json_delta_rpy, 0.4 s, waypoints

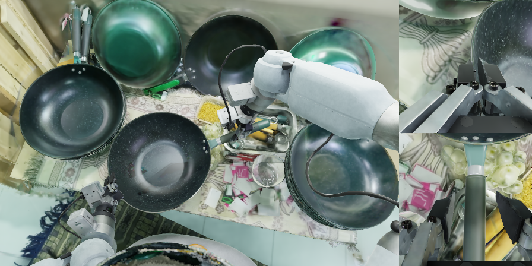R 485 -33 135, -13 24 -96, 87 49 1, 43. L 303 307 79, 80 26 -54, 47 -83 29, 6. Camera 131 -7 939, 39 7 -92, 19 -98 0

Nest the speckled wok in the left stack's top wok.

{"right": {"position": {"x": -13.1, "y": 33.2, "z": -36.0}, "rotation": {"roll": 24.1, "pitch": 13.7, "yaw": 1.9}, "grip": 0.48}, "left": {"grip": 0.00}}
